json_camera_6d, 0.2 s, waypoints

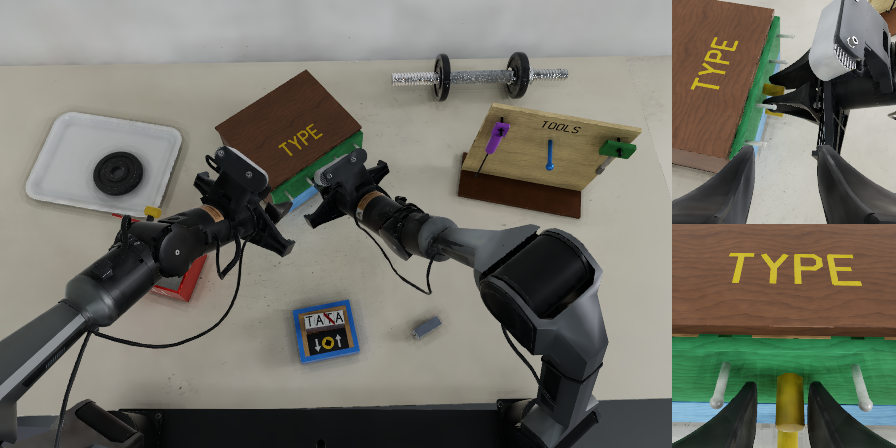R -19 -79 879, -54 -40 74, 77 -58 25, 28. L -91 -34 731, 47 -27 84, 77 59 -24, 36. Camera 865, 1 -38 -92
{"right": {"position": [-0.019, -0.079, 0.879], "rotation": [-0.331, -0.707, -0.624, 0.774, -0.582, 0.249], "gripper": 0.028}, "left": {"position": [-0.091, -0.034, 0.731], "rotation": [0.429, -0.763, -0.485, 0.772, 0.588, -0.242], "gripper": 0.036}}

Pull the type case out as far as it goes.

{"right": {"position": [-0.016, -0.080, 0.880], "rotation": [-0.329, -0.715, -0.617, 0.780, -0.574, 0.250], "gripper": 0.004}, "left": {"position": [-0.091, -0.034, 0.731], "rotation": [0.428, -0.763, -0.484, 0.773, 0.586, -0.241], "gripper": 0.035}}
